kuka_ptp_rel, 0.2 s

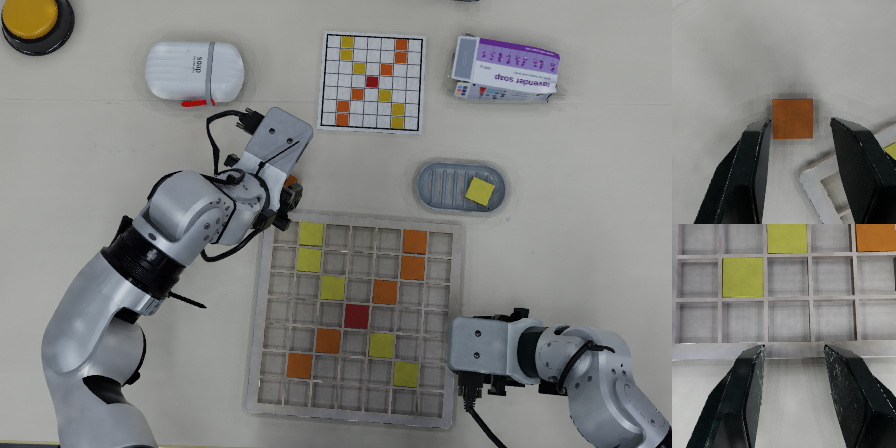R joints 2 -56 15 -40 3 38 60, 160 -111 24, 6 59 -81, 99 -10 0, 34. L joints -64 38 -46 14 -78 70 19, 343 79 29, 36 -25 -90, -54 -84 1, 34. Camera 141 3 864, 18 2 -98, -1 -100 -2

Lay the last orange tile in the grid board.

R: PTP_REL {A1 -0.11, A2 0.29, A3 0.60, A4 0.71, A5 -0.42, A6 -0.59, A7 -0.34}
R: GRIP(33.5)
L: PTP_REL {A1 0.07, A2 -0.77, A3 -0.37, A4 1.44, A5 1.07, A6 -0.88, A7 -0.63}
